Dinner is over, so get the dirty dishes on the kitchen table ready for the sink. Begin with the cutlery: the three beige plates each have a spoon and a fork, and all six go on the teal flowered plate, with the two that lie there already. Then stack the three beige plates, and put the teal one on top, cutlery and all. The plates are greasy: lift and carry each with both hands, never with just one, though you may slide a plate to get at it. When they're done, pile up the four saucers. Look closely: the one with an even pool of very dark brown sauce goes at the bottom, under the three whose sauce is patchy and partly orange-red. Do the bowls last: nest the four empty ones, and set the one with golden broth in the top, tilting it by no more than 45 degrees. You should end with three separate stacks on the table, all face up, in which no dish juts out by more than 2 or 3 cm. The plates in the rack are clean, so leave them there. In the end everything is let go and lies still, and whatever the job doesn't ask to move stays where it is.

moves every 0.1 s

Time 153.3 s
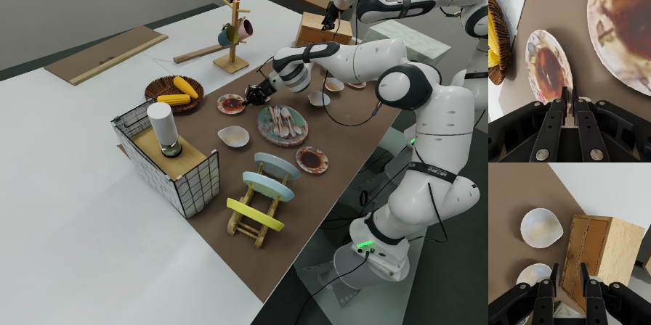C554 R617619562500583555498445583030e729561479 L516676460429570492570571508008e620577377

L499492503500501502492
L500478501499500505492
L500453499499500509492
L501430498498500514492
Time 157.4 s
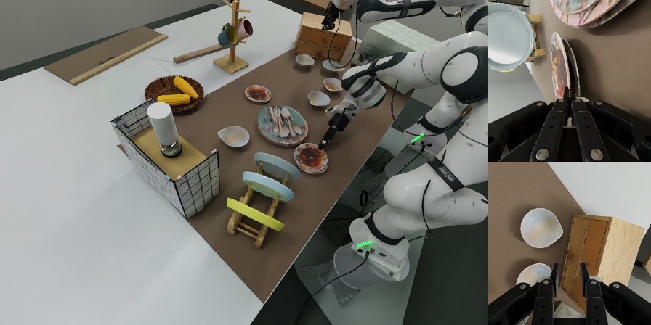C554 R617619562500583555498445583030e729561479 L598672395443543430528590533003e649557361

L502500496
L501500497
hold
hold
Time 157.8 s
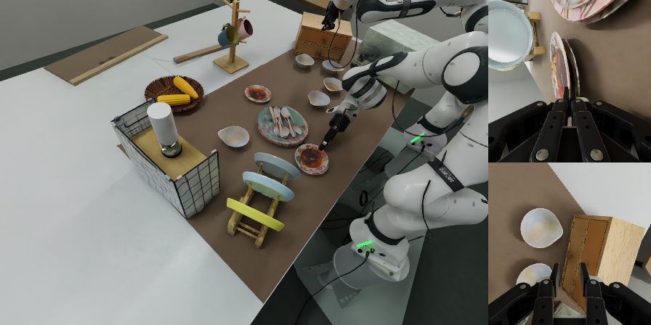C554 R617619562500583555498445583030e729561479 L599672394444544430528590534003e649556360

hold
hold
hold
hold
L499500501500500501514
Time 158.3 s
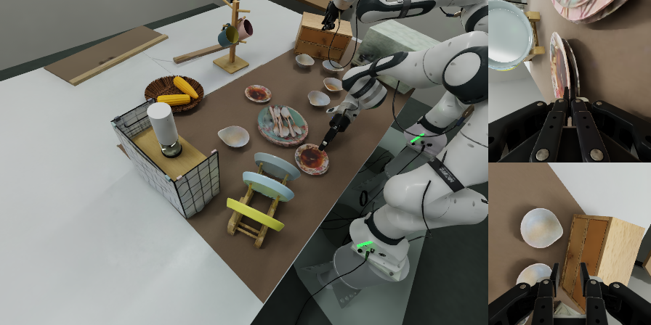C554 R617619562500583555498445583030e729561479 L599672394444544430528590534003e649556360

L499500501500500501512
L499500501499500501512
L498496501
L498496502
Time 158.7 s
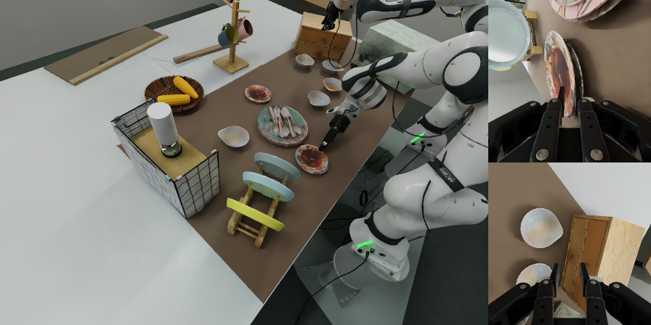C554 R617619562500583555498445583030e729561479 L599673394444545430529589535015e648556360

L498496502
L502496507
L506496512
L513496519
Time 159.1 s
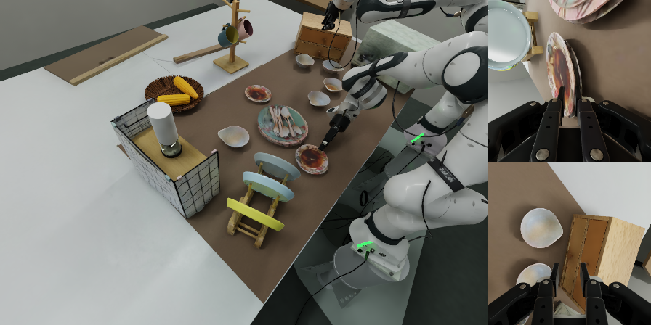C554 R617619562500583555498445583030e729561479 L600673395444545430529589535015e649557360

L518497525
L519486525
L517475524
L513457520
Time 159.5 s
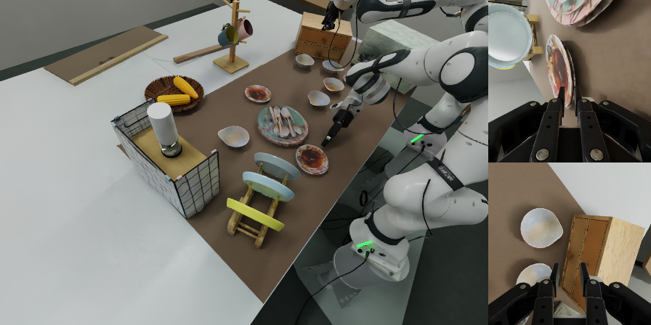C554 R617619562500583555498445583030e729561479 L604670401443544430528590534015e650558362

L509443517499500500500
L493449531501508497500
L479458546503516495500
L466472559504523494512
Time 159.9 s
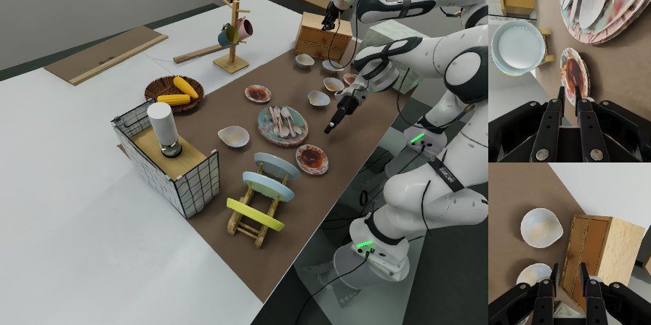C554 R617619562500583555498445583030e729561479 L602658411439547436532588534015e650556359

L458484567504527494512
L455493570503528493512
L454496571503529493500
L455497573502529493500
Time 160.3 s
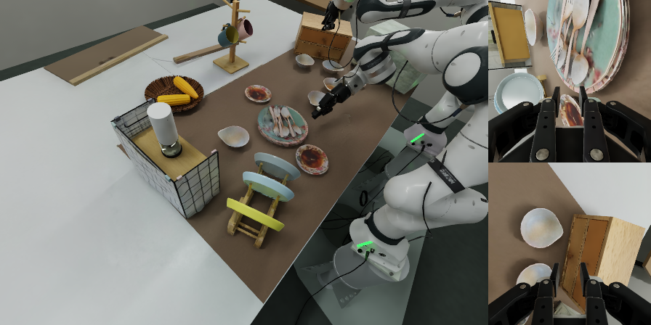C554 R617619562500583555498445583030e729561479 L590656430429555457547583529028e647556359

L455497575502529493500
L456497576501529494500
L455498576500529494500
L455499576499529494500
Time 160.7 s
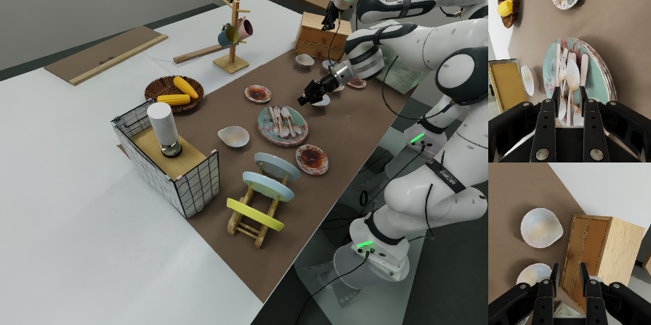C554 R617619562500583555498445583030e729560479 L577656451425563480560578518028e643557361

L455500577499530494500
L454501577498530494500
L454503578498530495500
L459517567497525496500
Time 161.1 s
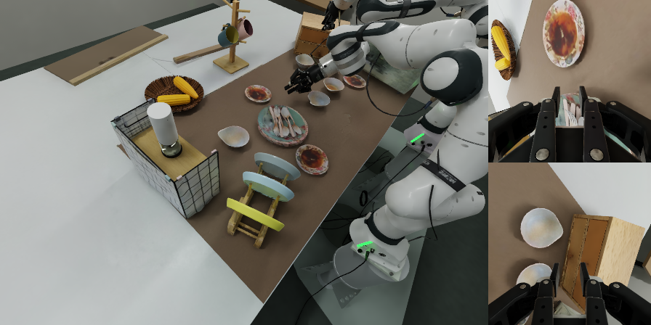C554 R617619562500583555498445583030e729560479 L564656471428570501570572502028e637561366

L465532557497521498500
L476544541497514499500
L485549529497509500500
L492535520497506501500
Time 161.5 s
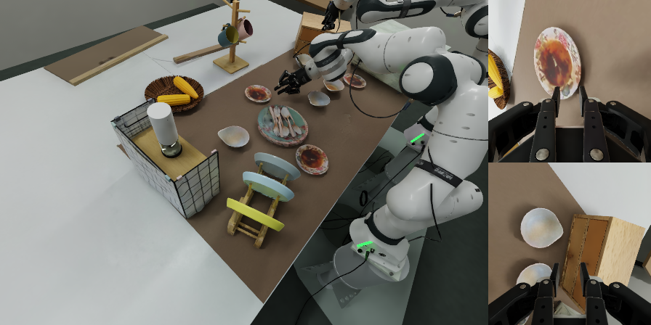C554 R617619562500583555498445583030e729560479 L556667480431572509572569493028e632568373

L496519516498505502500
L498505513499504503500
L498497510499504503500
L498496508499504503500
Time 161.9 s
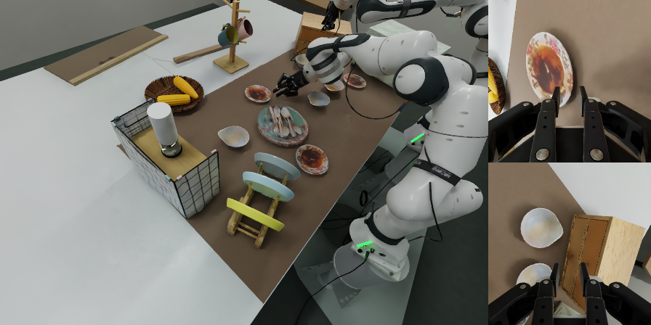C554 R617619562500583555498445583030e729560479 L556671482431572509571569491028e631571375

L498498507499504502500
L499500505499503502500
L499501504
L499502502
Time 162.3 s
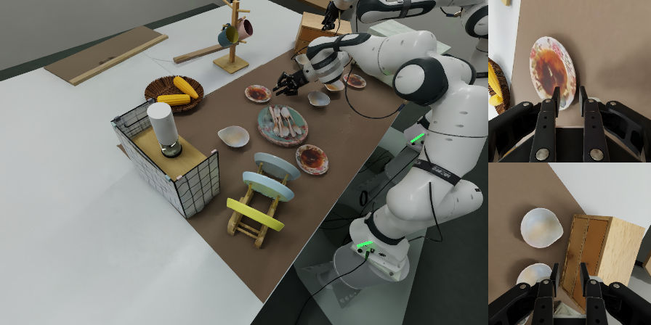C554 R617619562500583555498445583030e729560479 L556670484430571511570571489028e631571376

L500502502
L500501501
hold
hold
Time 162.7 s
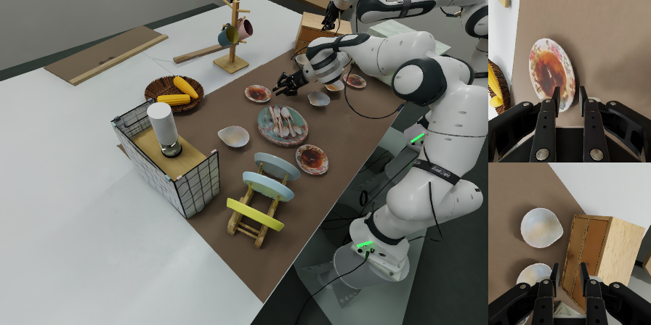C554 R617619562500583555498445583030e729560479 L556671484430571511570571489028e631572376

hold
L494507500
L488515500
L486517501
L485516501
L487511502
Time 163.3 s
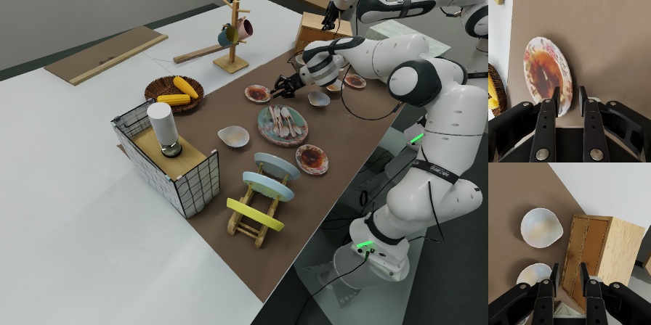C554 R617619562500583555498445583030e729560479 L553675484430571511570570488028e630574378

L489507502
L490504503
L489503502
L487503502
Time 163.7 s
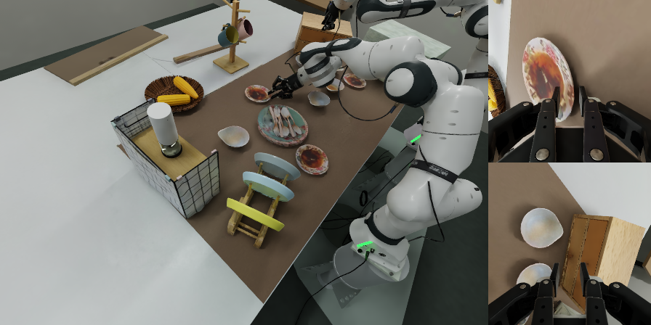C554 R617619562500583555498445583030e729560479 L551676485430571511570571489028e629576379

L486504502
L488504501
L492504501
L495504500500500500473
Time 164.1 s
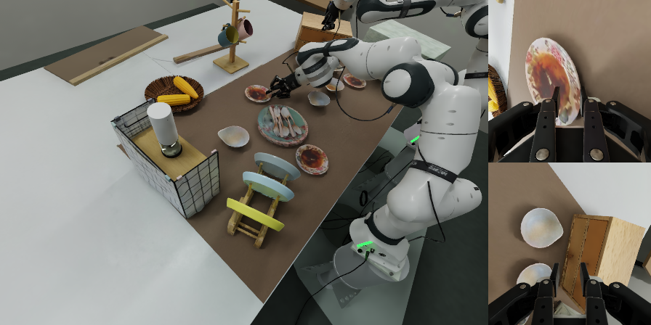C554 R617619562500583555498445583030e729560479 L548676485430570511570571489028e628576379

L497504500500500499473
L497504499500500499474
L497503499500500500490
L498502499500499499491
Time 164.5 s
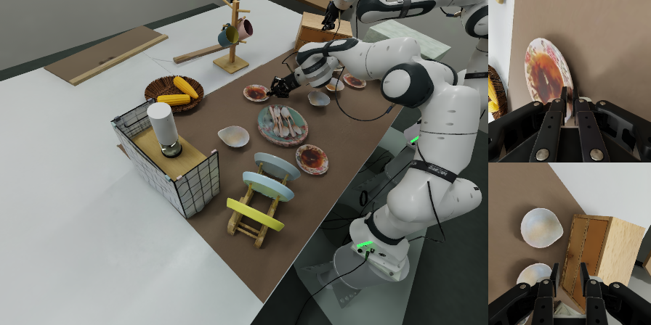C554 R617619562500583555498445583030e729560479 L548677486430570511569571489009e628577379

L499502499500499499491
L499486499500499502491
L500471498501499506491
L500445497501499511492
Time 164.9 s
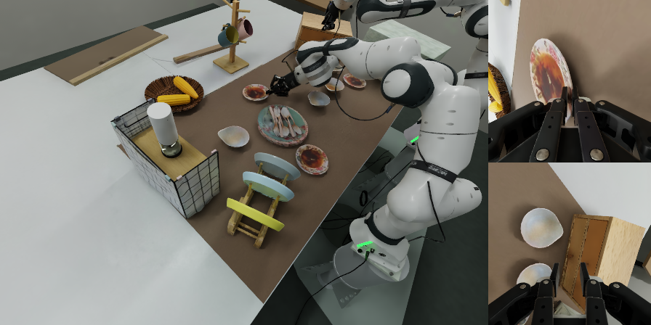C554 R617619562500583555498445583030e729560479 L546673487428569512568573489007e628576379

L503423493502499515492
L516420473502493516495
L528426452502488515500
L540450428501483511500
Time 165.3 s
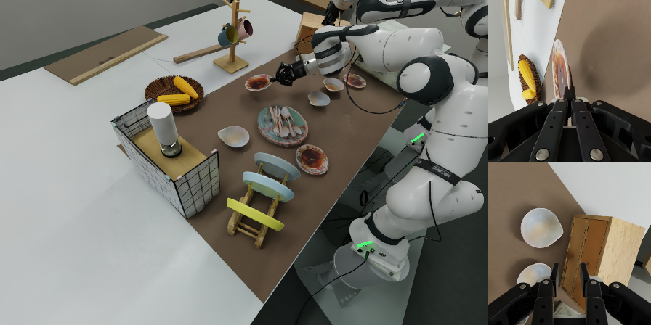C554 R617619562500583555498445583030e729560479 L549654484418557510557582492003e634569374

L547470413501481507500
L550485404500480505498
L549490400500479504498
L549491399500479504498
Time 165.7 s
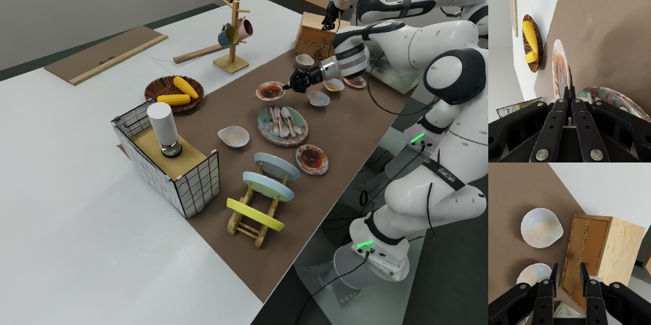C554 R617619562500583555498445583030e729560479 L561650462415552493552585502003e641559364

L551490400501479504498
L553491400501479503498
L553491400501479503498
L553490401501479503498
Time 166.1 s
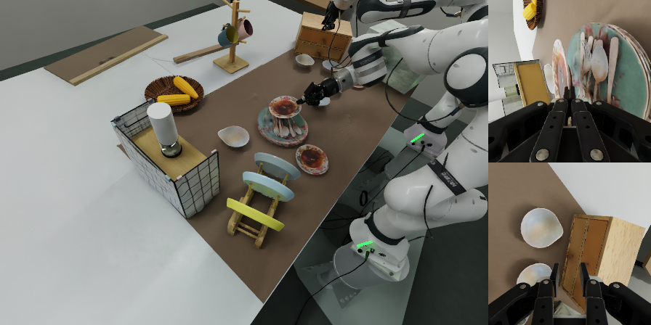C554 R617619562500583555498445583030e729560479 L575650437416548475547588511003e644553354

L552490402501479503498
L552490403501479503498
L551490403500480503498
L549493407500481503498
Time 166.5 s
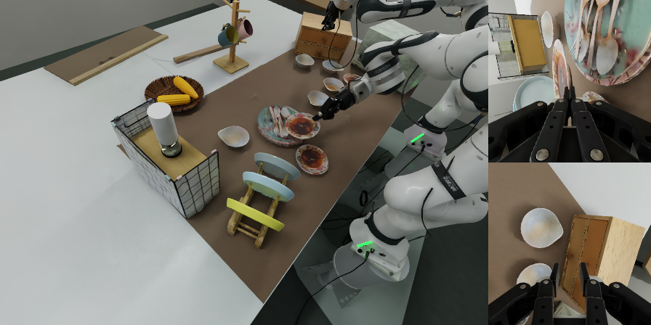C554 R617619562500583555498445583030e729560479 L589650413422546458542589519003e646549346

L546496411500482503498
L535510431501486503498
L525523449501490503498
L515533467501494502498
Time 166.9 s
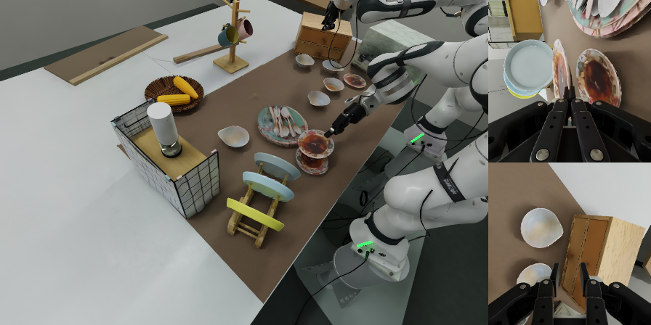C554 R617619562500583555498445583030e729560479 L598655396427544448538590523003e647547341

L510540479501496502498
L508539488501497502498
L507535492501497502498
L506527493
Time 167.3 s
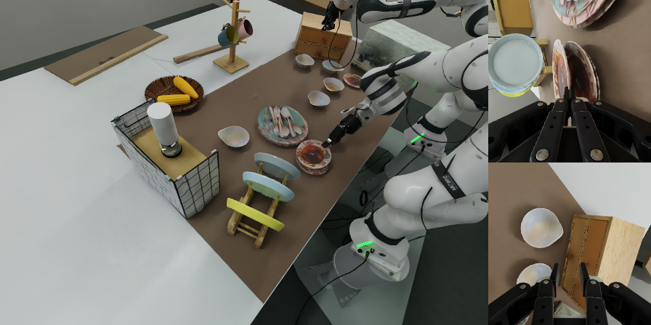C554 R617619562500583555498445583030e729560479 L599667393427544448537590524003e648550347

L506520494
L505509495
L505502496
L505500496
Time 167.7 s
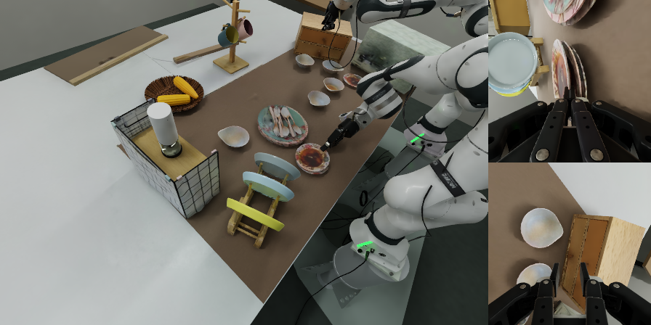C554 R617619562500583555498445583030e729560479 L600671393426543447536590523003e648551351

L505500496
L505500496
L505500496
L504500496
